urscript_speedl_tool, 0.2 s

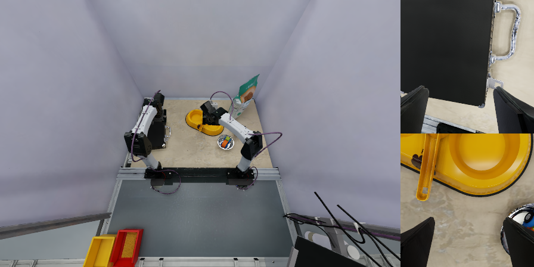R 82 769 510, 3 82 57, 100 0 -4, 74. L -315 773 514, -29 91 29, 96 26 13, 67. Camera 959, 0 88 48, 100 0 0

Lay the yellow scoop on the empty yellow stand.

speedl(in_tool([-0.015, 0.041, -0.076, 0.19, 0.13, -0.21]), a=5) # right
rq_move(35) # right
speedl(in_tool([0.000, 0.000, 0.000, 0.00, 0.00, 0.00]), a=5) # left
rq_move(57) # left
